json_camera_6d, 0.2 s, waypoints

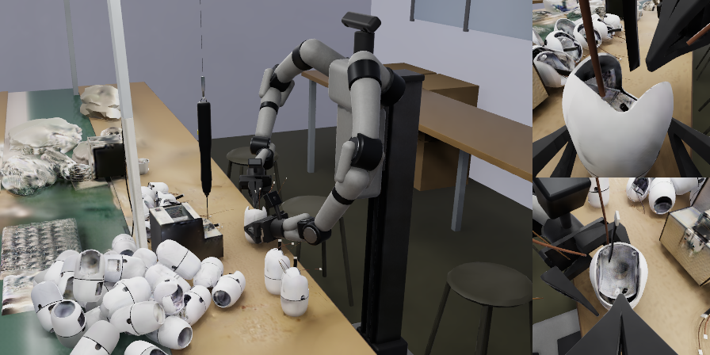R -34 81 1972, -1 76 -65, -100 0 1, 0. L -28 146 1950, -67 -3 74, 72 -24 65, 81. Camera 857, 0 -94 -34
{"right": {"position": [-0.034, 0.081, 1.972], "rotation": [-0.007, -0.649, -0.761, -1.000, -0.001, 0.010], "gripper": 0.000}, "left": {"position": [-0.028, 0.146, 1.950], "rotation": [-0.158, -0.970, -0.186, 0.722, -0.242, 0.648], "gripper": 0.081}}

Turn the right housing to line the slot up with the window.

{"right": {"position": [-0.035, 0.085, 1.972], "rotation": [0.000, -0.646, -0.763, -1.000, -0.003, 0.003], "gripper": 0.000}, "left": {"position": [-0.030, 0.146, 1.945], "rotation": [-0.167, -0.970, -0.176, 0.708, -0.243, 0.663], "gripper": 0.082}}
